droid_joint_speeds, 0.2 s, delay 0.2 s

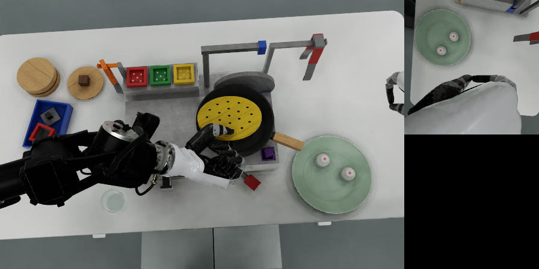R joints 83 -82 5 105 -83 28 -1, 394 -345 216, 6 19 -98, 98 16 9, 0, tips -1 134 189, -1 159 210, -15 120 159, -37 126 154, -58 132 150. L joints -86 29 -6 -100 -137 39 -14, 361 -52 197, 69 -67 -27, -57 -26 -78, 7, tips 6 113 199, 7 156 212, 18 115 159, 40 119 155, 62 123 151. Camera 150 -4 866, 30 1 -95, -5 -100 -3

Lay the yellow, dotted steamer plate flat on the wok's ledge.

[0.00, 0.00, 0.00, 0.00, 0.00, 0.00, 0.00, 1.00, 0.000, 0.000, 0.000, 0.000, 0.000, 0.000, 0.000, 0.000, 0.000, 0.000, 0.000, 0.000, 0.000, 0.000, 0.000, -0.02, -0.06, 0.03, 0.17, 0.05, 0.06, 0.12, 1.00, 0.000, 0.000, 0.000, 0.000, 0.000, 0.000, 0.000, 0.000, 0.000, 0.000, 0.000, 0.000, 0.000, 0.000, 0.000]
